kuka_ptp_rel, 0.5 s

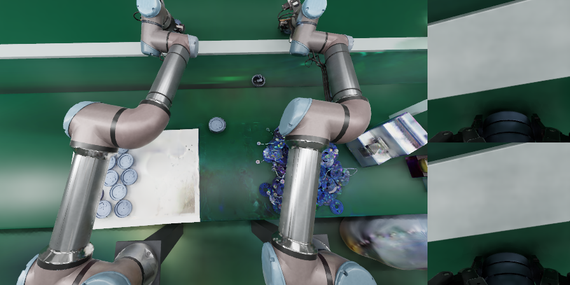R joints 78 -10 22 -137 -90 1, 1046 -387 14, 58 -12 -80, 20 98 0, 63. L joints 77 -10 21 -135 -90 1, 1041 200 18, 56 -13 -82, 23 97 0, 63. Camera 233 38 723, 28 -2 -96, -3 -100 1

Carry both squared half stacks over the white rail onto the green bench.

R: PTP_REL {A1 0.06, A2 0.15, A3 -0.12, A4 -0.03, A5 -0.04, A6 0.05}
R: GRIP(52.9)
L: PTP_REL {A1 0.00, A2 0.06, A3 0.05, A4 -0.12, A5 0.00, A6 0.00}
L: GRIP(60.2)
